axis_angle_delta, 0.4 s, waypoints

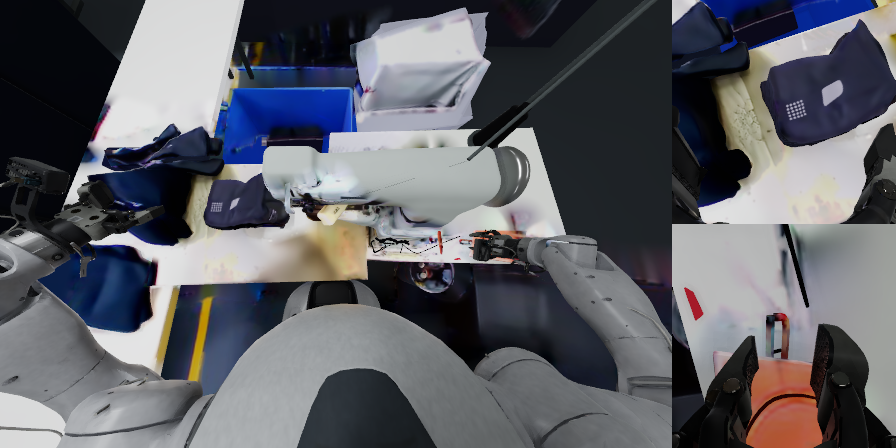R 277 -518 55, 29 35 -89, 96 -9 28, 41. L 360 457 326, 78 -29 -56, -35 -94 1, 121. Camera 190 22 746, 23 -4 -97, -3 -100 3

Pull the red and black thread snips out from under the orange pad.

right position: 0.1 0.0 -1.1; rotation: -0.31 0.92 -0.25 1.8; gripper: 4.0
